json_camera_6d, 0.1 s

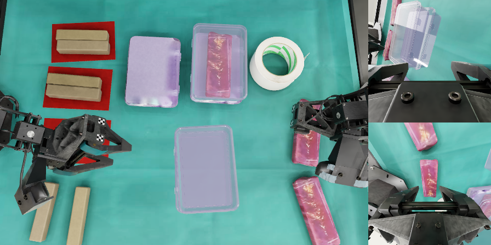R 279 14 643, -2 21 98, -98 -18 2, 64. L -127 62 568, 77 29 57, -64 43 64, 64. Camera 680, 3 -21 -98
{"right": {"position": [0.279, 0.014, 0.643], "rotation": [-0.183, 0.961, -0.209, -0.983, -0.183, 0.018], "gripper": 0.064}, "left": {"position": [-0.127, 0.062, 0.568], "rotation": [0.056, 0.856, -0.513, -0.640, 0.426, 0.640], "gripper": 0.064}}

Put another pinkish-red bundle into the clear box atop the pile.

{"right": {"position": [0.279, 0.014, 0.643], "rotation": [-0.183, 0.961, -0.209, -0.983, -0.183, 0.018], "gripper": 0.065}, "left": {"position": [-0.107, 0.089, 0.558], "rotation": [-0.101, 0.874, -0.476, -0.545, 0.352, 0.761], "gripper": 0.065}}
